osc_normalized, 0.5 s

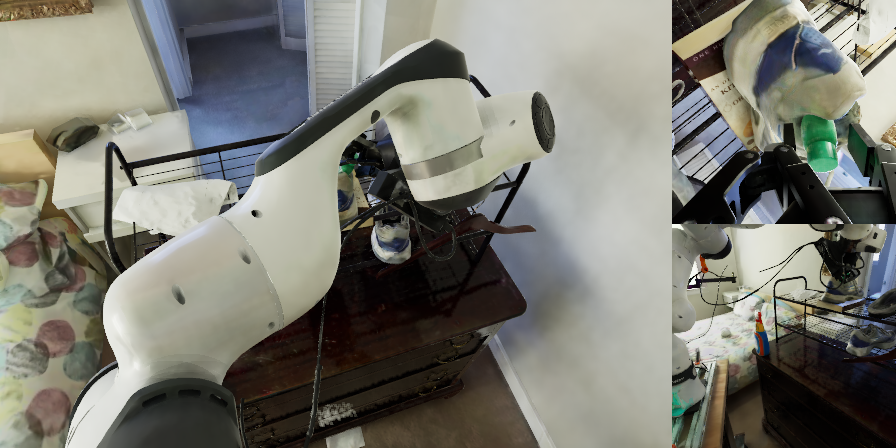R 667 71 451, 33 66 -68, -16 75 64, 44. Camera 145 3 997, 58 10 -81, 19 -98 1

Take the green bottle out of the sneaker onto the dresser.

[0.013, 0.020, -0.021, 0.002, 0.004, -0.001, 0.00]
